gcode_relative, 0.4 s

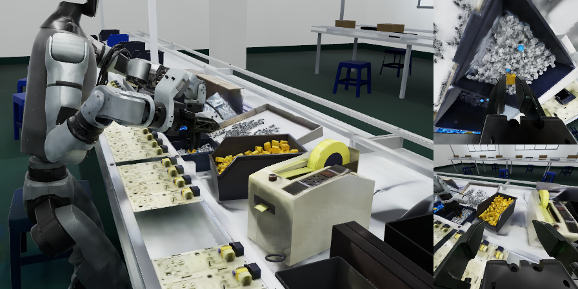R 238 -271 234, 87 40 -30, 41 -91 -4, 82. L 314 86 51, -9 -13 -99, -80 -59 15, 15. Camera 20 -1056 467, 29 90 -33, 95 -31 0

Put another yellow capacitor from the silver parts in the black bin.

T2 G91 G1 X2.7 Y3.9 Z34.6 A0.0 B0.1 C0.1 S0.0
